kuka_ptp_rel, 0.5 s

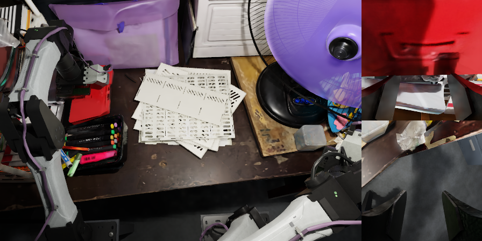R joints -64 51 48 -40 -2 -36, 101 -470 194, 35 -65 -68, -54 -73 42, 54. L joints 2 137 127 -81 0 92, 461 286 84, -1 0 -100, -100 -1 1, 70. Camera 29 -64 821, 37 -2 -93, -5 -100 0

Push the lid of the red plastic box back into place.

R: GRIP(54.6)
L: PTP_REL {A1 0.04, A2 0.32, A3 5.02, A4 -4.75, A5 0.37, A6 -0.60}
L: GRIP(69.7)
